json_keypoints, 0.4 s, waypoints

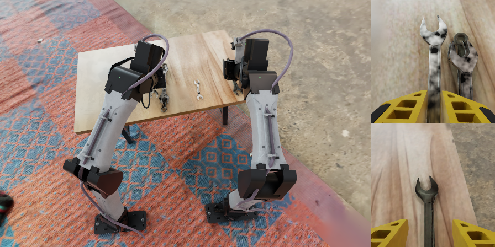R 454 -259 337, 80 0 -60, 2 -100 1, 39. L 439 35 335, 71 -3 -70, -2 -100 2, 11. Camera -39 -49 876, 46 -2 -89, -9 -100 -2
{"right": {"points": [358.5, -259.3, 409.0, 453.9, -229.2, 336.5, 454.9, -288.3, 337.3]}, "left": {"points": [353.3, 38.5, 419.5, 438.5, 19.1, 335.7, 439.2, 50.5, 335.0]}}

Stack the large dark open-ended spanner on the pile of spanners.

{"right": {"points": [355.0, -261.2, 409.7, 449.4, -226.1, 337.9, 453.3, -285.9, 338.7]}, "left": {"points": [351.8, 32.8, 422.8, 439.7, 21.9, 341.2, 439.4, 41.9, 340.7]}}
